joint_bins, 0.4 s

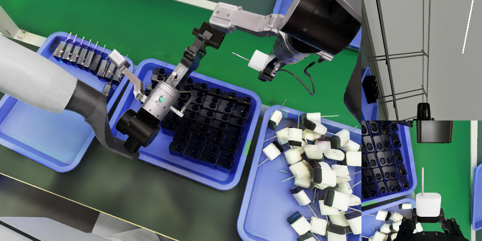R joints 114 43 -110 -91 32 51 56, 527 -195 249, 35 5 -94, 93 -16 34, 37. L joints -84 13 126 -95 135 -52 -77, 539 -44 254, 92 -31 25, -25 2 97, 23. Camera 156 -113 763, 33 11 -94, 32 -95 0

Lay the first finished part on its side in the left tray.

131 125 126 130 139 135 120 0 130 121 136 141 136 126 123 0
